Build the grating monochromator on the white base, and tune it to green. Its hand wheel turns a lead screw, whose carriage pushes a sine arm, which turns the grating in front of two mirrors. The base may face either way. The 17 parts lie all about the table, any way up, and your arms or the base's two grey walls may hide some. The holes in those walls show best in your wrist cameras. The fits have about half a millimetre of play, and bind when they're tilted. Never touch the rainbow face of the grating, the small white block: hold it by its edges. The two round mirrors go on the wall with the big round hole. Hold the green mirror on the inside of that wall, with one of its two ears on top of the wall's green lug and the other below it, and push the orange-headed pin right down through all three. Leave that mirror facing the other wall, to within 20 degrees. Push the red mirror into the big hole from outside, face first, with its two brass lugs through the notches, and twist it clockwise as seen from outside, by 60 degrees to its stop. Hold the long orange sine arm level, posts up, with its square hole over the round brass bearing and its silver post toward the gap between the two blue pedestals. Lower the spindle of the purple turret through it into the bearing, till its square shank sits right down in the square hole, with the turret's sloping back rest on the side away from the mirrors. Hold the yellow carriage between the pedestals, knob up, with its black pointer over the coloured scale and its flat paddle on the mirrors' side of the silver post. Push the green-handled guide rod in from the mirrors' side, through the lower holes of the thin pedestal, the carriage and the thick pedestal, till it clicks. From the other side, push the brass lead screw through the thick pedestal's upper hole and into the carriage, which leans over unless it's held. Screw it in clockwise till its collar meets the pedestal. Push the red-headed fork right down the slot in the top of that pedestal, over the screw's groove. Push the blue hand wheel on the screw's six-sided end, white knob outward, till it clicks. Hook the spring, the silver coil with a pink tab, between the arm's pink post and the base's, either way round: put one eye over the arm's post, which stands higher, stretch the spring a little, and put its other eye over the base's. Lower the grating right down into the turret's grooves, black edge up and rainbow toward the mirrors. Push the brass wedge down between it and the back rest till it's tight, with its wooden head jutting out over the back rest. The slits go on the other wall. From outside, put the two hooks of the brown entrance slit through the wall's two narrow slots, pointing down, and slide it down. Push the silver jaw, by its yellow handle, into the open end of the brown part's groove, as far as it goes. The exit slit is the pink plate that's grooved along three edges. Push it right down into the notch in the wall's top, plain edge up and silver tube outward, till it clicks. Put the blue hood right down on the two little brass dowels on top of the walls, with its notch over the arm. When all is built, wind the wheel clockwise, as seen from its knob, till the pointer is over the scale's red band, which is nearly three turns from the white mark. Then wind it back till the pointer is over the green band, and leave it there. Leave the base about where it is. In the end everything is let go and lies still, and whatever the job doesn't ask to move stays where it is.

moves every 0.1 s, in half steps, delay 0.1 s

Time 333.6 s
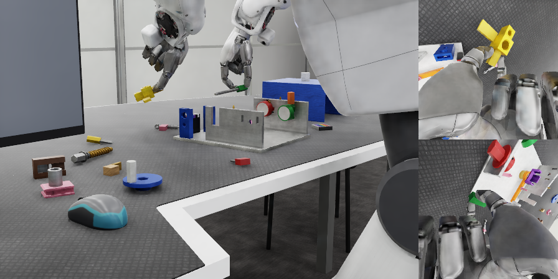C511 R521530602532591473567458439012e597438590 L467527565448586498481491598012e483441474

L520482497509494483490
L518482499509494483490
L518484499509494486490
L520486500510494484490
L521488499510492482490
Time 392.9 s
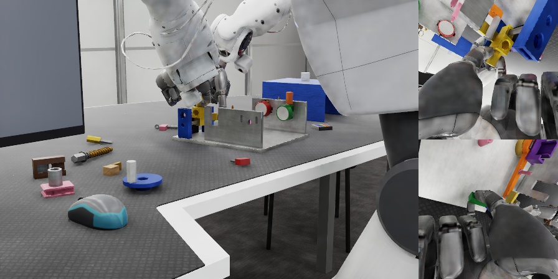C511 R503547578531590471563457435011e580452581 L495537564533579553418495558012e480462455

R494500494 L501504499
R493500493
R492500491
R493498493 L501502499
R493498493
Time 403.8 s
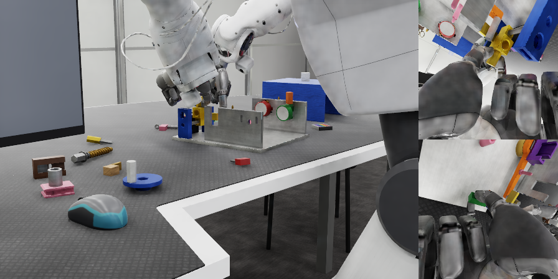C511 R503547579530591470564458436011e581452581 L495537563532578553419494558012e480462455

R494500494 L500498503
R494502494 L500498503
R496502493
R494500491 L499500501
R493500493
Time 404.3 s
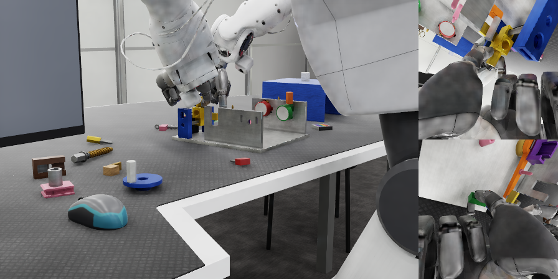C511 R503547579530591470563457435011e581452581 L495537564533578553419494559012e480462455

R492500491 L500500503
R493500490 L501500501
R492500489 L501500499
R490500490
R492500491 L500500500
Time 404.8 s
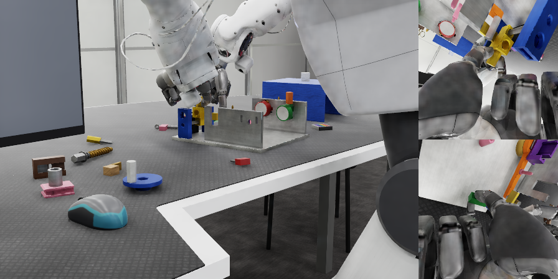C511 R503548579531591471563457435011e581452581 L495537564533578553419494558012e480462455

R493500490
R493500490
R492500491
R492500491
R493500490
R493500490
R492500491
R492500491
R493500490
R493500490
R492500491
R492500491
R493500490
R494500494
R497500497
R497498497
R500498500
R501500501
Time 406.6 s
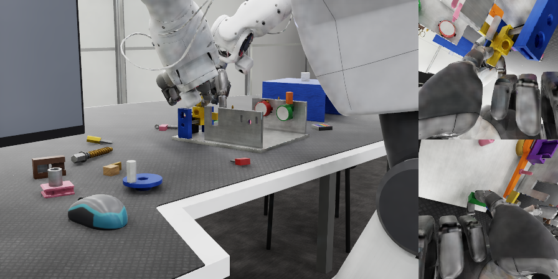C511 R503548579530591470564458435011e581452581 L495537564533578553419494558012e480462455

R503500503
R504500504
R506500506
R507500507
R506498506503504497492 L497500500503502500491
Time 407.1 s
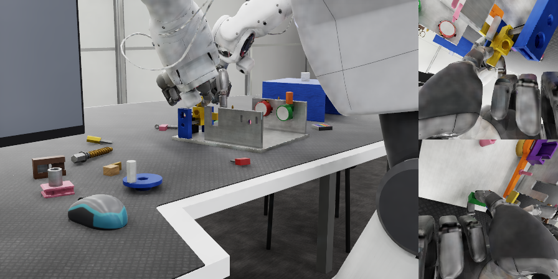C511 R503547579529591469564458436011e582452582 L496537564533578553419494559012e480462455

R504496501504506496492 L497500500506504497491
hold
hold
hold
hold
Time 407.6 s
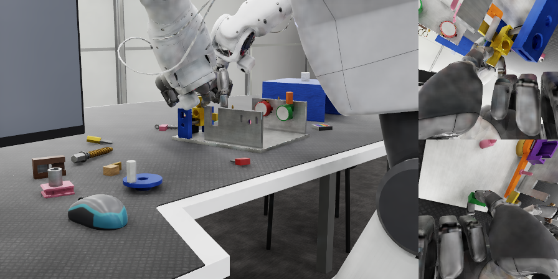C511 R504547579530591470562458434011e582451582 L495537564535577554420494560012e480463454

R499500499 L499500499
R497500497 L497500497
R496500496 L496498496
R496500496 L496498496
R496500493 L497500497
R496500493 L497498497
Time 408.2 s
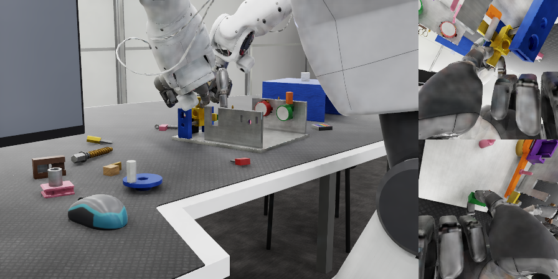C511 R503547579530591470562458433011e581451581 L495537563535577554420494560012e480463454

R493500493 L497498497
R493500493 L496498499
R494502491 L497498497
R494502491 L497498497
R496500493
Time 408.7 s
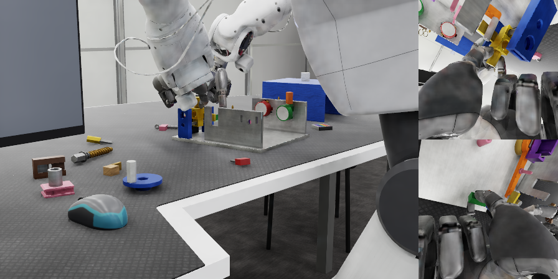C511 R503547578530591471561458433011e581451581 L494537562535577554420494560012e479462453

R496500496
R496500496
R497500494
R496500496
R496500496
R497500494
R496500496
R496500496
R497500494
R496500496
R496500496
R497502494
R499500499
R500500500
R500500500
R501500501
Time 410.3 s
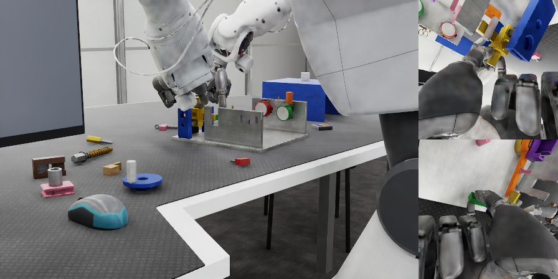C511 R503547578530591470561458433011e581451581 L494537562535577554420494560012e479462453

R504500504
R504500504
R503502503499500501492 L499498501499500501491
R500502500497500503492 L500498503497500503491
hold
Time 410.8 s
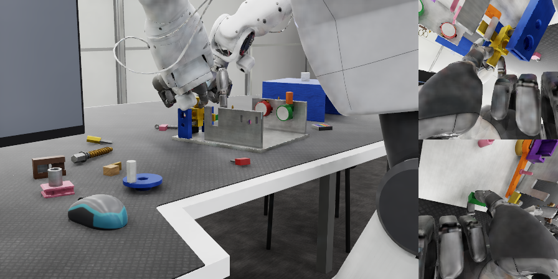C511 R503547579529591470562458434011e582451582 L494537562534577553420494560012e479462453

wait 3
R499502499
R496502496 L500498500
R496500496
R494500494
R493500493
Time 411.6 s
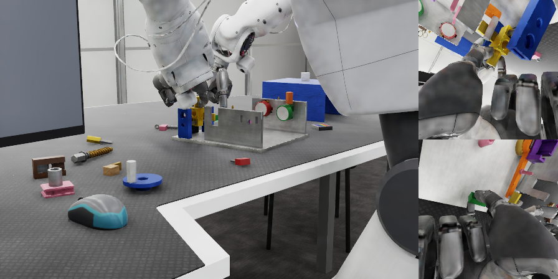C511 R503547579529591469562458434011e582451582 L494537562534578553420494560012e479462453

R493500493
R493500493
R494500491
R496500496
R497500497
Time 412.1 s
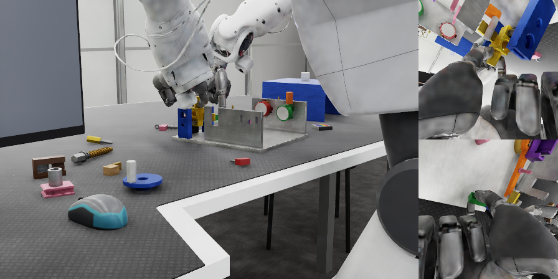C511 R502547578529591470562458434011e581452581 L494537562534578553420494560012e479462453

R496500496
R497500497
R497500497
R497500497
R497500497
R497500497
R497500497
R497500497
R497500497
R497500497
R497500497
R494500494
R493500493
R493500490
R493500490
R490500490
R490500487
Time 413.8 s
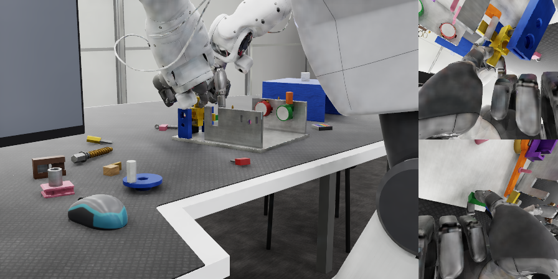C511 R502547578530591470562458433011e581452581 L494537562534578553420494560012e479462453

R492502489
R493502493
R494500494
R496500493
R496500493
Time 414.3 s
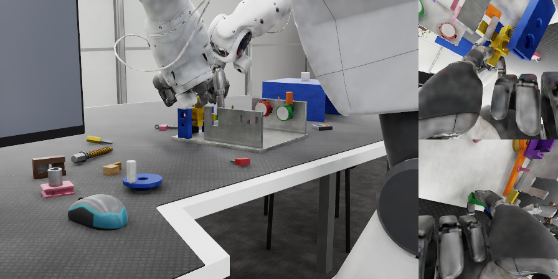C511 R501547577530591470562458434011e580452580 L494537562534578553420494560012e479462453

R494502494
R496502496
R496500496
R494500494
R494500494
R496502496
R497502494
R496500493
R493500493
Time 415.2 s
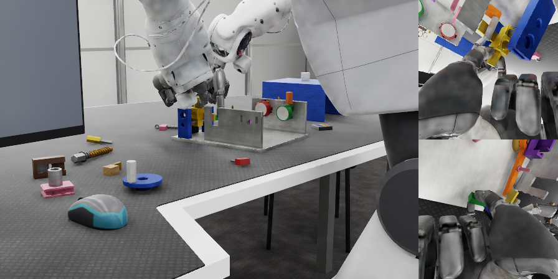C511 R501547577530591470562458434011e580452580 L494537562534578553420494560012e479462453

R492500491
R492502489
R492502489
R492500489
R490500487
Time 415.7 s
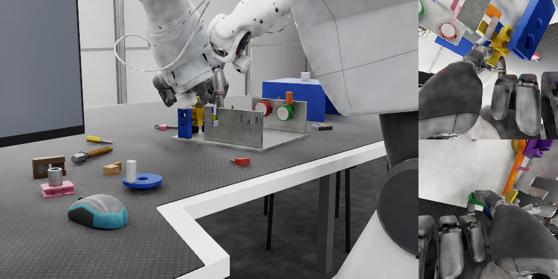C511 R501547576530591470562458433011e580452580 L494537562534578553420494560012e479462453

R490502487
R492502489
R492500489
R493500490
R494502491
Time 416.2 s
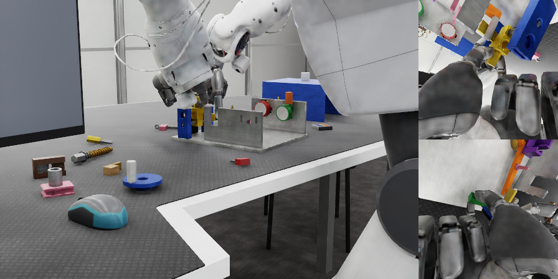C511 R500547575530591470562458433011e579452580 L494537562534578553420494560012e479462453

R494502491
R493500490
R493500490
R494502491
R494502491
R494500491
R494500491
R494502491
R494502491
R494500491
R493500490
R493502490
R492502489
R500500500500500500492
R500500500
R504500504
R504500504
R503500503
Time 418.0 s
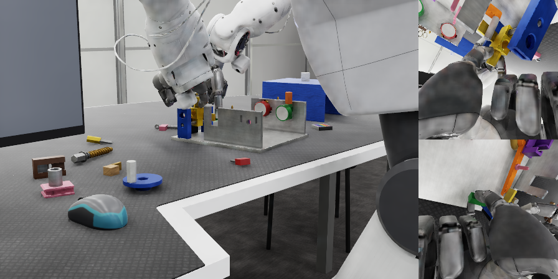C511 R500547575530591470562458433010e579452580 L494537562534578553420494560012e479462453

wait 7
R500500500
R499500499
R497500497
R497500497
hold
hold
